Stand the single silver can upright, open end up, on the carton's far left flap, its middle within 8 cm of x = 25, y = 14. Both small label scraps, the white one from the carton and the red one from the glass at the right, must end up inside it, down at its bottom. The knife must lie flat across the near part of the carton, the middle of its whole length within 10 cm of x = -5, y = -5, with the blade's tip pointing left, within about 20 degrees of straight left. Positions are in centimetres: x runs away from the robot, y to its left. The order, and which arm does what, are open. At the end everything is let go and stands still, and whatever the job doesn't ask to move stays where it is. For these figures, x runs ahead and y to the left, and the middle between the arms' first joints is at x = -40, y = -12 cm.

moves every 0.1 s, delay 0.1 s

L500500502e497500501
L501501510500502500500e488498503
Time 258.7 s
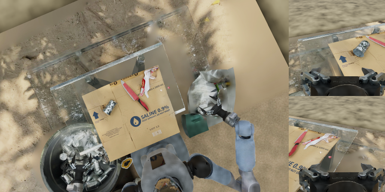C587 R598792262441558556569501572104e650758130 L392791173496558581600501504104e454762045

L503503520500505499500e476496507
L505505529499508498500e464494512
L506507536498509498500e455492517
L509509543498510498500e449489523
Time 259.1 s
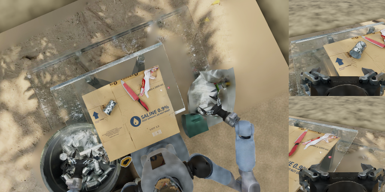C587 R598792262441558556569501572104e650758130 L393793182504559581600499496104e444760049

L513512548497512498500e445486529
L516515551495513499500e441483537
L518517552494513500500e442480544
L522520551493513500500e445477550
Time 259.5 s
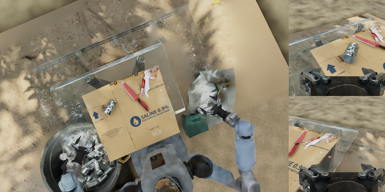C587 R598792262441558556569501572104e650758130 L399798201518563576598497479104e422754062

L524523549492513501500e449474556
L525525546491513502500e454473561
L525525542490512504500e462472564
L523525538490511505500e469472564
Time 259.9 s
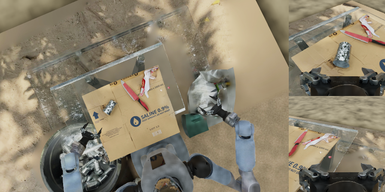C587 R598792262441558556569501572104e650758130 L410807221530572563592495462104e402743085

L523526534491510506500e477473563
L517525528492509507500e484473559
L514520524493508507500e490475554
L511518520494506506500e495479547
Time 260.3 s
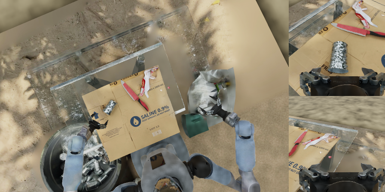C587 R598792262441558556569501572104e650758130 L419817234532581549586497449104e393732109

L509515516495505506500e498483539
L505510511496504505500e500488529
L502505507498502503500e500493517
L500502503e500497507
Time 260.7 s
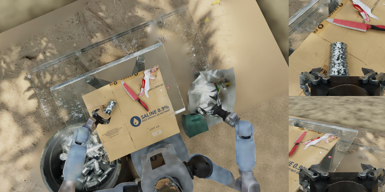C587 R598792262441558556569501572104e650758130 L423822240529586542583500444104e392726123

hold
hold
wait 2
R499501502e502499503
R496503506499498499500e506495511
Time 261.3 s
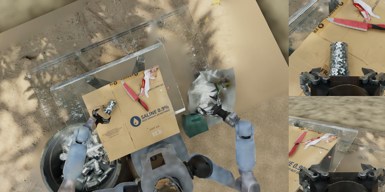C587 R598792262441558556569501572104e651758131 L423822240528587541583500444104e392725125

R490507512498495497500e513490524
R485511518497494496500e517486535
R480516522497492495500e518482545
R475521524496490493500e518479556
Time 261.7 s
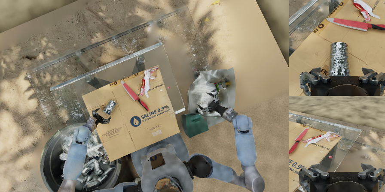C587 R593795268440562550564500577104e656754142 L423822240528587541583500444104e392725125

R469525526495489492500e515478564
R462529526495489492500e510478572
R458533524495488492500e503479575
R453537520495487491500e495482579
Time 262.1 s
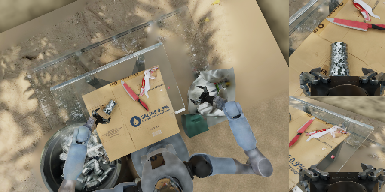C587 R578804279440571537551498586104e661745169 L423822240528587541583500444104e392725125

R450540517495487491500e487485579
R447542511495487492500e480489577
R447543507496488492500e473493572
R449540503497488492500e469497565
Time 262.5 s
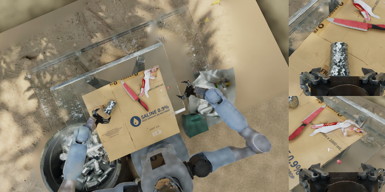C587 R557820285444580521533498594104e655740200 L423822240528587541583500444104e392725125

R452537498497489493500e467499557
R458532497498491495500e469500547
R465527495499492496500e472502536
R476523494499494496500e478503526
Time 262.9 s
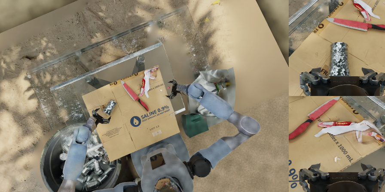C587 R537834285448585511518499598104e643739222 L423822240528587541583500444104e392725125

R486514497499497498500e487502515
R496507499e494501506
R501503500
hold
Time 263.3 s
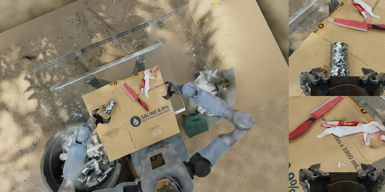C587 R532838283450586508514499599104e638740228 L423822240528587541583500444104e392725125

hold
hold
R500503500500500500460 L501504502
R500506500500500500460 L502508504
R500508499500500499460 L502511504
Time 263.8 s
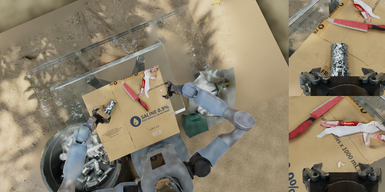C587 R532839283450586508514499599084e638740228 L423823241528586542583501444104e392725126

R500509499500500499460 L502511504e502492513
R500508499500500500461 L502511504e502490514
R500509499499500500474 L500511503
R500509500499500500489e495495505 L501510504
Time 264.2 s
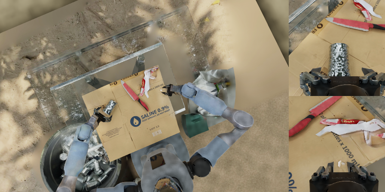C587 R532842283450586508514499599031e637740229 L424827243528586542582500443104e393723130

R500508500e495494505 L502511503
R501507501 L503512503
R500507501 L502512504e503494515
R500506500 L503511505e503493516
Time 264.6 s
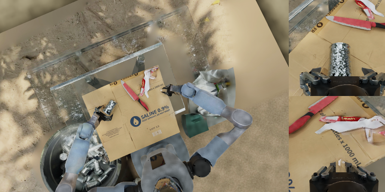C587 R532845284450586508514499599025e636739231 L426831245528586542583500444104e393723134

R501506499 L500511503
R500504499 L501510504
R500504499 L502512503
R500503499500500500493e496495503 L502511504
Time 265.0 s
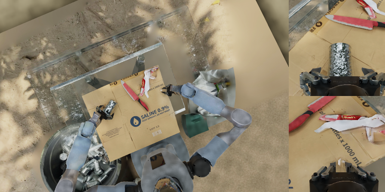C587 R532847284450586508514499599025e635739231 L427835247528587542583501444104e394722139

R500503499500500500493e496494503 L502511505e503499513
R501503498500499499489 L503511505e503498514
R501503497499499499493 L502512503
R501503497499500499492 L501511503
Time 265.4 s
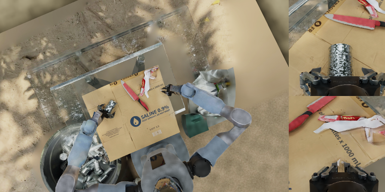C587 R531847284450586508514499599015e634738232 L428838249528586542583501443104e394722144

R501503498499500499495 L502512503
R501503497500500499490 L501507502499500500460
R501503497500499500493 L501503501499500500460
R501502497499499500494 L500501500500500500460
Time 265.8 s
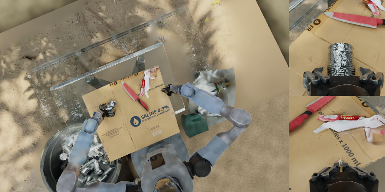C587 R531847284450586509514498599008e634738232 L429841250528587541583500443085e395723147

R502502498499500499494 L500501499500500500475
R502502499500500499494 L500501499500500500480
R502502499 L500501499500500500480
R502502499 L500501499500500500480
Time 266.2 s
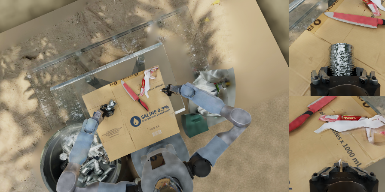C587 R531847284450586508514499599008e634738232 L428841251528587541583501444070e395723147

R501498499 L500496499
R501493499 L500490499
R501489500 L500486501
R499486503 L500484502
R498484504e501490499 L501484501
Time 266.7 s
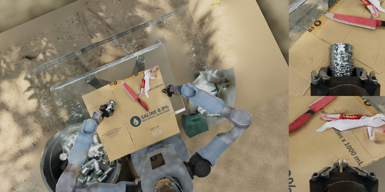C587 R533846282451587507514500599008e635737232 L428838250528587541583500444070e395722145

R497484504e501489499 L501483502
R497484504 L501483502e503488498
R497484503 L500483502e503486499
R497484503 L500485501
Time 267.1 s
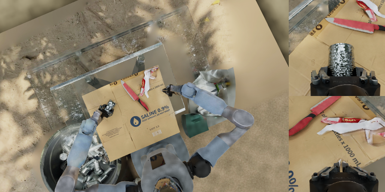C587 R533841282452587507514500599008e635734231 L428833250528587541583500444070e395719144

R497484504 L500485501
R497488504 L501490500
R497492505 L500495501
R498495504e499495501
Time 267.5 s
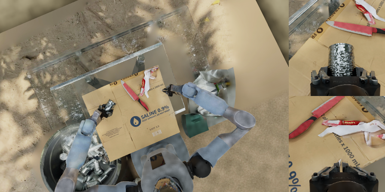C587 R533838282451587507514500599008e636733230 L428829250528587541582501443070e396716143

R498495504
R497495504
R496495504
R498497502
